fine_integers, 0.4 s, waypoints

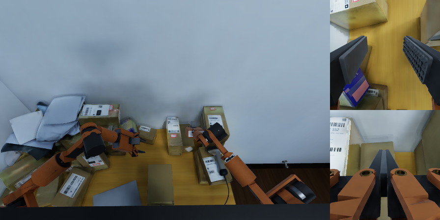R 614 -159 149, 70 1 -72, 0 -100 -1, 0. L 444 104 231, 28 -43 -86, -95 0 -31, 48. Base. Camera 59 1 936, 66 -1 -75, -1 -100 0
61352,-15877,14913,-29012,64,-11810,0,44445,10356,23147,20013,-21594,7968,4759,0,0,0

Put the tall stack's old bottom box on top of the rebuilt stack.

62885,-15560,14188,-27923,-334,-13478,0,44459,10354,23127,19996,-21607,7989,4816,-1,0,1
